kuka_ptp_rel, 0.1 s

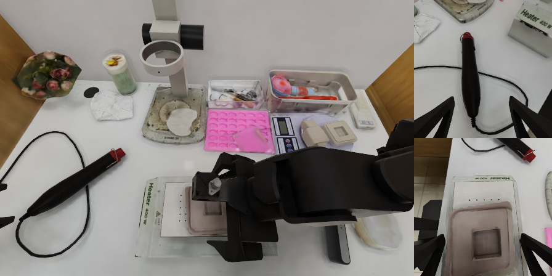R joints -49 32 88 -144 -48 -16 67, 271 12 161, -1 63 -78, 100 0 -1, 95. L joints 69 -113 -108 116 47 -36 2, 281 392 141, 42 -55 -72, -79 -61 1, 69. Torso joints 80. Base. Camera 218 25 485, 50 0 -87, 0 -100 0

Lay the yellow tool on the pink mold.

R: PTP_REL {A1 -1.40, A2 -0.63, A3 -1.44, A4 -1.51, A5 -1.96, A6 -1.53, A7 1.63}
R: GRIP(96.3)
L: GRIP(69.5)
